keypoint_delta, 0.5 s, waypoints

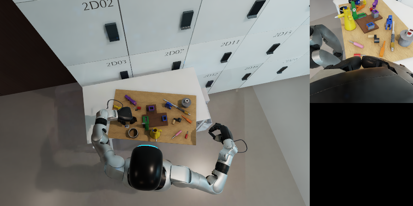R 316 1024 225, -79 58 22, 31 7 95, 0, tips -25 84 130, -23 89 123, -55 42 57. L -151 1129 304, 2 94 -34, 100 0 7, 24, tips 26 66 128, 31 99 126, 56 43 50. Camera 1181, 1 93 36, 100 -1 0

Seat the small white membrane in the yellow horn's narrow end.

R500500500t500500500i500500500 L495502501495501502504501502t500501500i500500500
